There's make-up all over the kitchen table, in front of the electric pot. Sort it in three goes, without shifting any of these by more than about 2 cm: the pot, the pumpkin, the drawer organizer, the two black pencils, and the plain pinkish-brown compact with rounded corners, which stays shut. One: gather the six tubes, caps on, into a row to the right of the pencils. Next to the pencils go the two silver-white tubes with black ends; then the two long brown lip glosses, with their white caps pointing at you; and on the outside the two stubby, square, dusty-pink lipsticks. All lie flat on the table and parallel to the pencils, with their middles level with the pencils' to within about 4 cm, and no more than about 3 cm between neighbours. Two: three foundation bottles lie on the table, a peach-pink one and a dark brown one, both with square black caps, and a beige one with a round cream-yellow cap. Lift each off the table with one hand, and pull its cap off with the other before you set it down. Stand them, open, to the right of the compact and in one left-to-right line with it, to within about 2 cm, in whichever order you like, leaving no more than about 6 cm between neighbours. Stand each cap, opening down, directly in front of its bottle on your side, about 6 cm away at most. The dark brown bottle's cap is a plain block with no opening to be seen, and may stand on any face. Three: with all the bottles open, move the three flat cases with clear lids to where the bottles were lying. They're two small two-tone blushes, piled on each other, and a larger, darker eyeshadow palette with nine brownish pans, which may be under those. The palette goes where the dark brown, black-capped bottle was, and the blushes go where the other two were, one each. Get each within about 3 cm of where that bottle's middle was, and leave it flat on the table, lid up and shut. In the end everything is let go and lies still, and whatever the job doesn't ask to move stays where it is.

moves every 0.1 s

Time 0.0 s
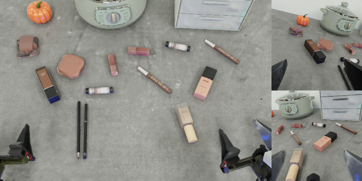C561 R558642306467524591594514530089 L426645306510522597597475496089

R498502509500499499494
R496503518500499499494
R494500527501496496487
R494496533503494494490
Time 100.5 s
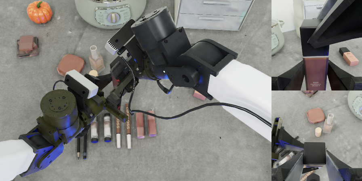C561 R490621333447573542561499579030 L491634334561520577579500438032

hold
R499495500501500501490 L501503500499500501490
R500491500502500502490 L501507500498500502490
R499482500504500505490 L501513500496500503490
R499473500505499507490 L500519499495500504490
R496465501506499509490 L499525499493499506490
R494462500507498510490 L497533499491499508490
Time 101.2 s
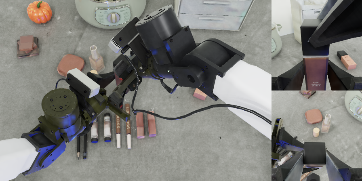C561 R492619333447573544562498578030 L493632335563517576577499436032

R492461500507498511490 L495537499490498509490
R490459500507497511490 L493542498489498509490
R489457499506497511490 L491546497488498510490
R488456499506496511490 L490549497487497511490
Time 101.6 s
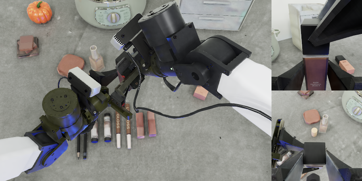C561 R493617333448573545563498577030 L494630335565512575576499435032

R486456499507496511490 L489553497486496512490
R485458500507496512490 L487556497485496513490
R484457500508496512490 L486559497484496514490
R483455500508496513490 L486562496483496515490
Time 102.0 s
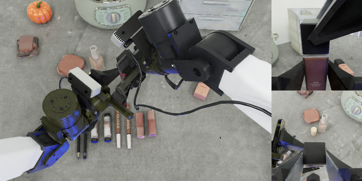C561 R494616333449574544563497577030 L495629335566508575575499434032

R483453500508496513490 L486565496483496515490
R483454500508495513490 L485566496482495515490
R483455500508495514490 L485566496482495516490
R482456501509495514490 L484567496481495517490
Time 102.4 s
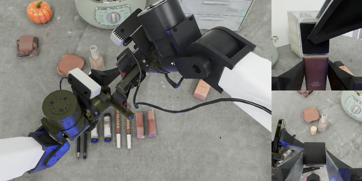C561 R494615333450575544564497577030 L496628335566506575575499434032

R482456501509495514490 L484567497481495517490
R482456501509495514490 L484567497481495517490
R482456501509496514490 L484567497481495517490
R489470500506497510490 L487558495483497515490
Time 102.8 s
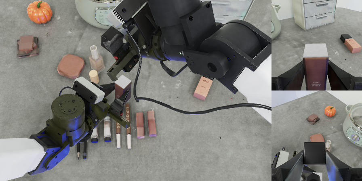C561 R488597332435558548559499581030 L491646335560528575578499438032

R505520502496502495490 L498505499
R508531502493503492490 L501495501
R505513501497502496490 L501497501
R503502501 L501498501
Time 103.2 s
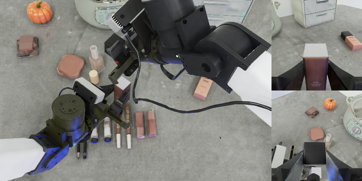C561 R489602333438563547560499580030 L491647334559531575578500438032

R502501501
hold
hold
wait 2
L498502509500497500490
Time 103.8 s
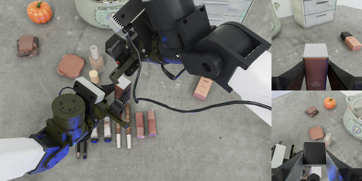C561 R489602333438563547560500580030 L491647335559530575578500438032

L496503517500495500490
L493504524501488500490
L491504526501482499490
L491505526501478499490
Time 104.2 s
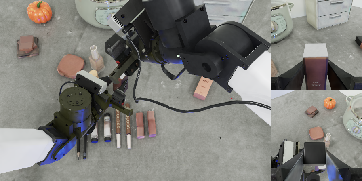C561 R489602333438563547560500580030 L489648342550529582585501448032

L492504525501478499490
L491505524502478499490
L490506524502478499490
L490507523501478499490
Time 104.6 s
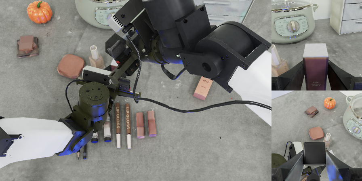C561 R489602333438563547560500580030 L487649353523526594597502476032

L490507523501478499490
L490509522500478500490
L489512521500477500490
L489514520500477500490
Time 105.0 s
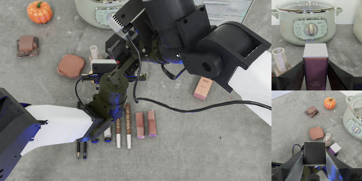C561 R489602333438563547560500580030 L484651362497523597600501503032

L489516519500478500490
L491512511499486501490
L493514507499492501490
L494516507499494501490
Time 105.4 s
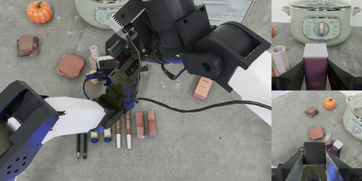C561 R489602333438563547560500580030 L483655367483523596598501518032

L494518507499495501490
L494514506500495501490
L495512503500497501490
L496511500
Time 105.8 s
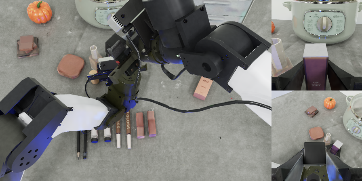C561 R489602333438563547560500580030 L482659370480522595598501521032

L497511499
L497511498
L497511498
L497511498
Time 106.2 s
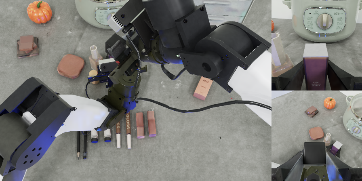C561 R489602333438563547560500580030 L482661370480522595598500521032

L497510498499498501514
L497507498499498501513
L497505498499498501510
L497508498498499502500
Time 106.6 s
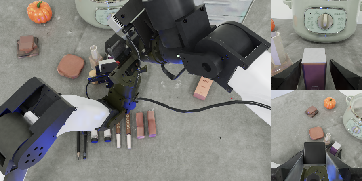C561 R489602333438563547560500580030 L482661370479521596598499521043

L497509497498499502500
L497508497498499502500
L497508498498499502500
L498507498
L499505498
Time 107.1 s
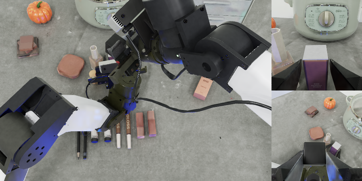C561 R489602333438563547560500580030 L481662370478522595598501522043

L499502499
hold
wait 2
L501498495
L502496490
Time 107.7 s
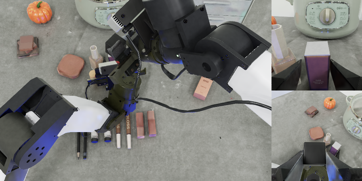C561 R489602333438563547560500580030 L481663368478523595597502522043

L503489482
L503482476500501499500
L496480474497505500500
L489480476494509500500
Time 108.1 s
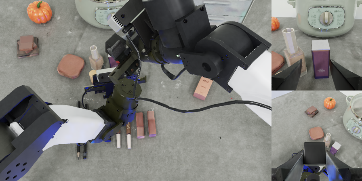C561 R489602333438563547560500580030 L481659360480525595598503520043

L486482480491513500505
L486484482489516501505
R499509503 L485486483488517502505
R498518507 L486487483488518502500
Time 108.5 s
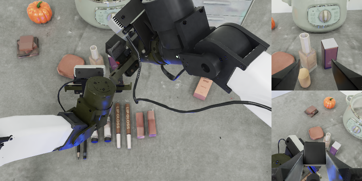C561 R489603333438563547560500580030 L475651352497537593600504502048

R496527511500502500490 L486487482488518502500
R495530514500503500490 L486487481488519503500
R494530515499504499490 L485487481488519503500
R495530516499505499490 L485488481488519503500
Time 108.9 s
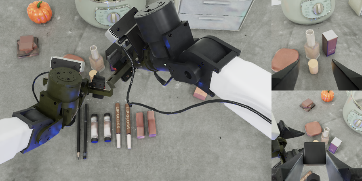C561 R487617338442566548563500578030 L467645345518552583597504477049

R496531515499505500490 L484488481488519503500
R496531515499505500490 L484487480488519503500
R496530516499505500490 L485483481488519502500
R495531515499504499490 L486482481489520501500
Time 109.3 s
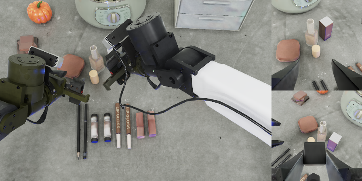C561 R486630344446568549567500574030 L459641338532566568590501457049

R496532515499504499490 L484482479490518501500
R496532514499505499490 L484482478491517501500
R496532514499505499490 L487483482495512501500
R496532514499505500490 L491486486498507500500
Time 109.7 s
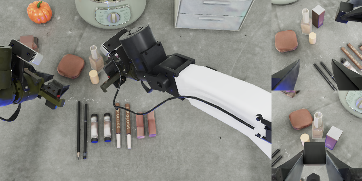C561 R484643349450570551571500570030 L453636332541574554583496444049

R496533514498505500490 L496489493500504500500
R496533514498505499490 L500491498502503499500
R496532513499505499490 L502492500503502499500
R497529512500504500490 L502492501503502499500
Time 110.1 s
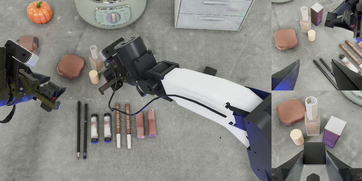C561 R483655353454573551575501566030 L452635330541574553582496442049

R498519508 L502493501
R498516506 L502494501
R498516505 L501494501
R499518503500501500490 L501495501
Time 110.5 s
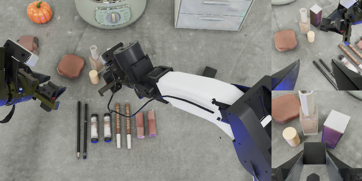C561 R482663355455572552576501565030 L452634330542573553581496441049

R500515502 L501497501
R500512502 L500498501
R500510501
R500510500
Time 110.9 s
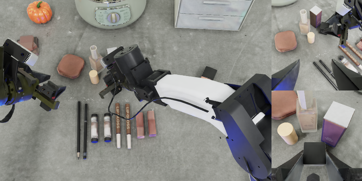C561 R482666356455572553576501564030 L452634330543573554581496441049

R500510500
R500510500
R500510500
R500506500500500500514
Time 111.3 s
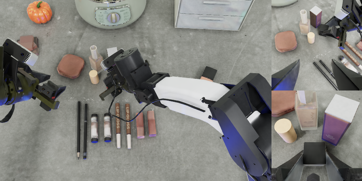C561 R482669356455572553576501564031 L452634331543573554581496441049

R500504500499500500512
R501503500499500499509
R501503499
R500504498
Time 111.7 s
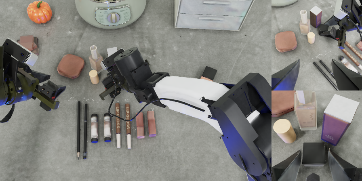C561 R482669356455572553577501564040 L452634331543573554581496441049

R500503499
R501503499
hold
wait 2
R502495497 L509496501
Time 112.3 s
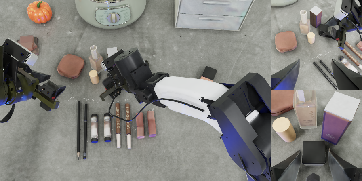C561 R482670356455573552577501564040 L452634331543573554581496441049

R504490495 L518493502501501499500
R510479492500501500500 L527490502502503497500
R514471490499502501500 L531489503503505497500
R520477492494507500500 L533487505505507496500
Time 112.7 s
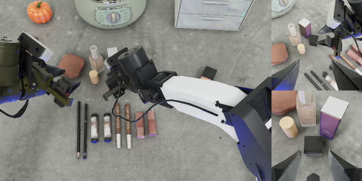C561 R486663353456574552578502563040 L463629332549569554576496435049

R526486495488512498500 L533488505506507496500
R527494496484515497506 L534488504506507495500
R524495497484515498506 L535487504506508495500
R522496497484515498506 L535487505506508495500
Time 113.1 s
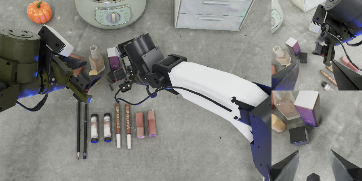C561 R495660352467584544588509547046 L476624334558561553568498427049

R522497497484516498500 L536488505505508495500
R522499496484517498500 L536490505505507495500
R523501495484517497500 L536491505504507496500
R523500495484517498506 L529495506502504498500
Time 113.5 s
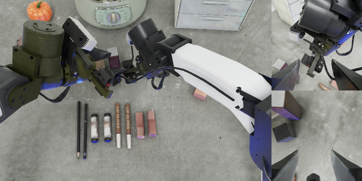C561 R503659352478592533596514526050 L489620336567555551561500420049

R523500496484517498506 L522499506
R521500496484516498505 L511502504
R521500495484516498500 L503503502
R521500494484517498500 L500502501
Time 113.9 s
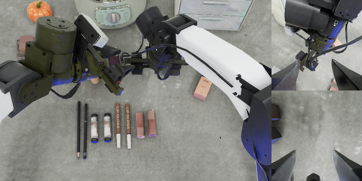C561 R510658353486597519599514502056 L493620337568554550560500420049

R521500494484517498500 L500502501
R521500494484517498505 L500502501
R521500493484517497505 L500502501
R521500493484517497500 L501502500
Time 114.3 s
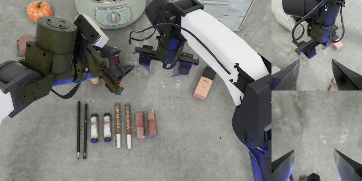C561 R518658353491599503597510478060 L493620337567554551560500420049

R521500493484517497500
R525499493485517498500
R529499492485517498500
R534498494489511498500
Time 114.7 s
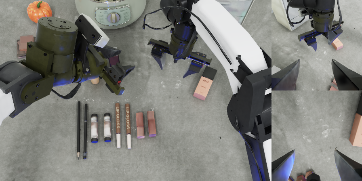C561 R527658353492599489591503458060 L494620337567554551560500420049

R536499494493505498500
R536499495497501499500
R532497496
R522495500
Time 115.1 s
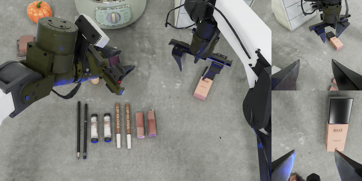C561 R540658352492598485588500453060 L494620338567554551560500420049

R518497500
R516499498
R516499498
R514498498
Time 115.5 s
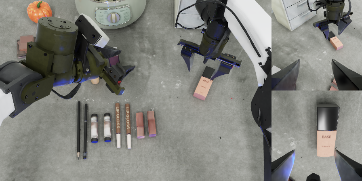C561 R545659352492598484589500454060 L494620337567554551560500420049

R511498498
R509498498
R508499499
R508500498
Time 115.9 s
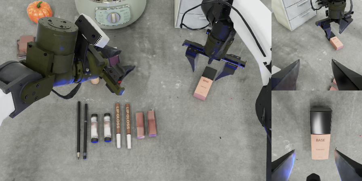C561 R549660352492598485589500454060 L494620337567554551560500420049

R508501498
R507500498
R505499499
R502497499
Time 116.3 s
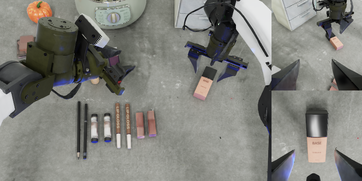C561 R550661352492598485589500454060 L494620337567554551560500420049

R501497498
R502496498
R502496498
R501497499
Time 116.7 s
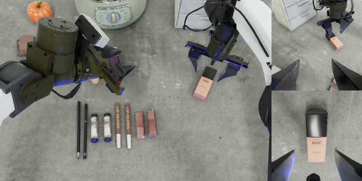C561 R550661352492599485589500455060 L494620337567554551560500420049

R501498499
hold
hold
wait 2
R499507499
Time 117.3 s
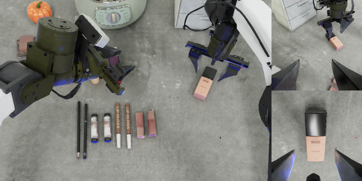C561 R550660352492599485589500455060 L494620337567554551560500420049

R499514497
R499522497
R498525498
R498521500
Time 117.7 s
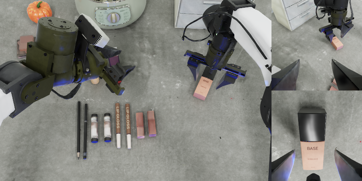C561 R551668350493598483589499455060 L494620337567554551560500420049

R497516501501499500500
R498511501
R499509499
R499507499500500500460
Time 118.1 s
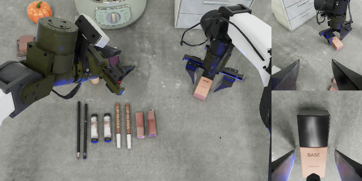C561 R550671349493598484590499456060 L494620337567554551560500420049

R499504500500500500460
R499502501500500500460
R500502500500500500465
R500502500500500500465
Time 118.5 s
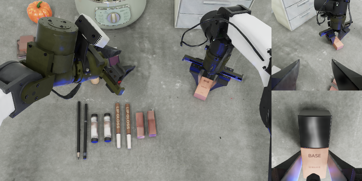C561 R550672349493599484590500456036 L494620337567554551560500420049

R500502500500500500465
R500498500
R500493500
R500483500
R500474500
R500481499
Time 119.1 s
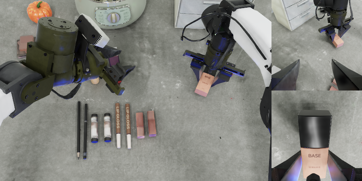C561 R550667350493599485590500456036 L494620337567554551560500420049

R500491497
R500498497
R500498498
R499498499
R499498499
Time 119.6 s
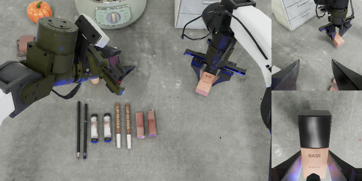C561 R550666350493599484590499456036 L494620337567554551560500420049

R500498499
R500498500
hold
hold
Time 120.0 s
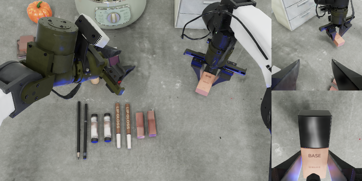C561 R550665350493599484590499456036 L494620337567554551560500420049

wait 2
R491495499503499501490
R482490498505498501490
R476487499512494501490
R476488500517492501490
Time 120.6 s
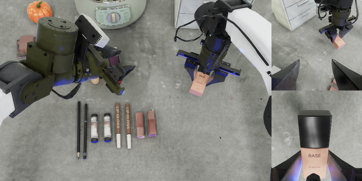C561 R545662348492599490592503460036 L494620337567554551560500420049

R481489502520491501490
R483490505522491502490
R484491507522490502490
R483490508522490501490
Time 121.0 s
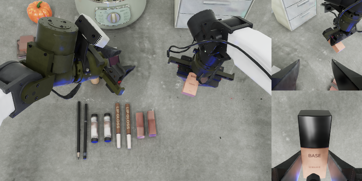C561 R537658346489598516596515475036 L494620337567554551560500420049

R482489508522490501490
R482488507523490502490
R483487508523490502490
R482486508523490502490
